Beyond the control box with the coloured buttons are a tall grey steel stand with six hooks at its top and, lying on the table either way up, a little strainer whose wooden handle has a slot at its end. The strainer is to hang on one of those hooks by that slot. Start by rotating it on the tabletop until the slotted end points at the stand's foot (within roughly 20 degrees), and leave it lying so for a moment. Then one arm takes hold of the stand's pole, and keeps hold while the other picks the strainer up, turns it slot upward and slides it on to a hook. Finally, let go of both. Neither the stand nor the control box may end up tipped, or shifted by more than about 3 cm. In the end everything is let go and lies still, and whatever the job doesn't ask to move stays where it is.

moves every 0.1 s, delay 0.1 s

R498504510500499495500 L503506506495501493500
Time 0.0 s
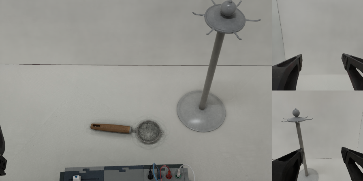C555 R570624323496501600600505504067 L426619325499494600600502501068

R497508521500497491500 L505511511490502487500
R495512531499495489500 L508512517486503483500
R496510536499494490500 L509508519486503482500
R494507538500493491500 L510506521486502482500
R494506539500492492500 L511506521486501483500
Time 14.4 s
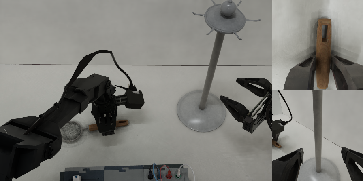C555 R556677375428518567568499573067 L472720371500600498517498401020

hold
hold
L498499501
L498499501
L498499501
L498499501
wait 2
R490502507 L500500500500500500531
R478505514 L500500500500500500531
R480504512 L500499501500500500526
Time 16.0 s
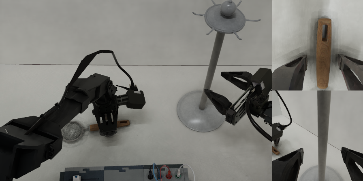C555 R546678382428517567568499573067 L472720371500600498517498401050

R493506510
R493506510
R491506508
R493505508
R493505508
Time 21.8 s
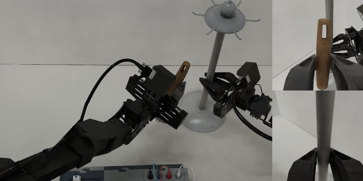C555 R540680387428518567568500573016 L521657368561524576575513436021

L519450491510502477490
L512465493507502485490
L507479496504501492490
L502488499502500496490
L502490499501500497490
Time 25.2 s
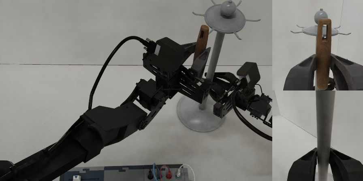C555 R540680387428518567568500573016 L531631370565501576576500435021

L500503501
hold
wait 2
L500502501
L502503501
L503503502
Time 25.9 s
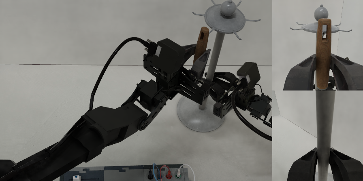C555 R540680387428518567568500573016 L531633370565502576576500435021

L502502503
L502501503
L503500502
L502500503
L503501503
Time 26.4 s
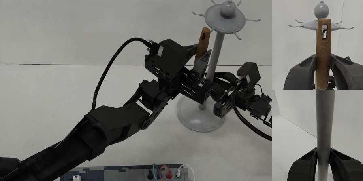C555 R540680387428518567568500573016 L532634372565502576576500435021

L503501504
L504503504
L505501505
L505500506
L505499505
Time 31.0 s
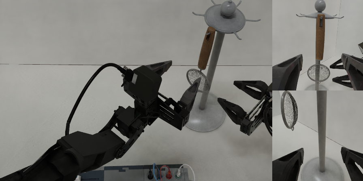C555 R554677374428518567568502573066 L521637359565502576576500435067

R506496495
R504497497
R504497497
R504497497
R504497497
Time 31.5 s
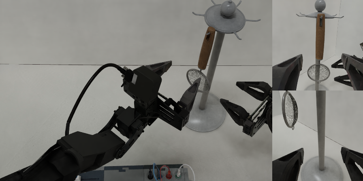C555 R556677373428518567568501573066 L521637359565502576576500435067

R503498498
R502499499
hold
hold
hold
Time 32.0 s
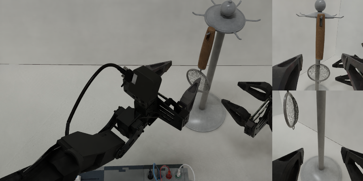C555 R556676372428518567569500573066 L521637359565502576576500435067

hold
hold
hold
hold
hold
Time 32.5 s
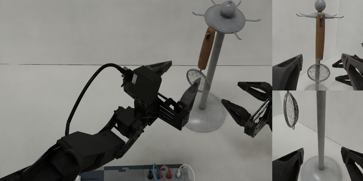C555 R556676372428518567569500573066 L521637359565502576576500435067

hold
hold
hold
hold
hold
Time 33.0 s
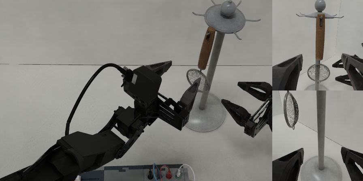C555 R556676372428518567569500573066 L521637359565502576576500435067

done
